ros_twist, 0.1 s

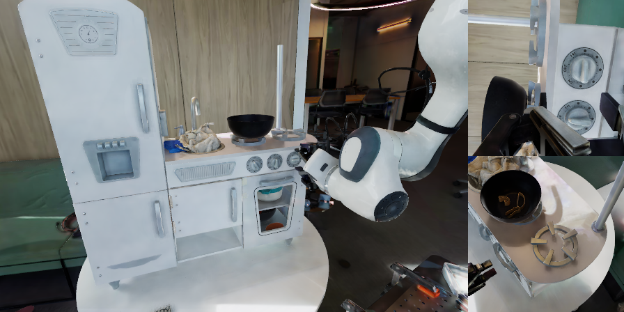R 504 25 207, 96 -27 -6, -7 -4 -100, 60. Camera -5 536 453, 83 -45 -31, -48 -87 -3

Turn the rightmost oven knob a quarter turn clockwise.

twist: {linear: {x: -0.005, y: -0.008, z: -0.005}, angular: {x: 0.00, y: 0.00, z: 0.00}}
gripper: {position: 0.060}
